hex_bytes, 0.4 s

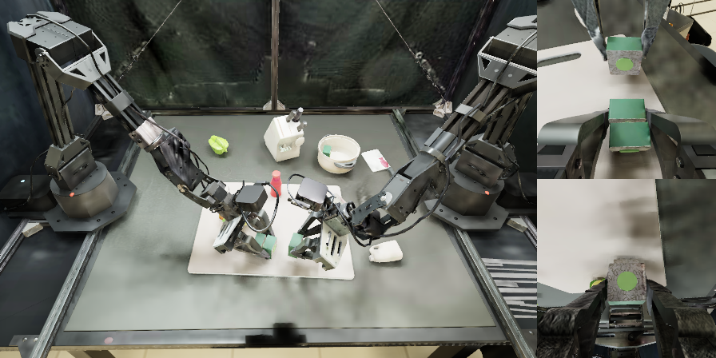R 61 556 378, -65 73 21, -31 0 -95, 36. L 1 594 399, 72 64 -27, -36 0 -93, 36. Camera 626, 0 70 72, 100 0 0

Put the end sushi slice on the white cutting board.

8665487FF9497F795FFFF80B8038028048047F0224
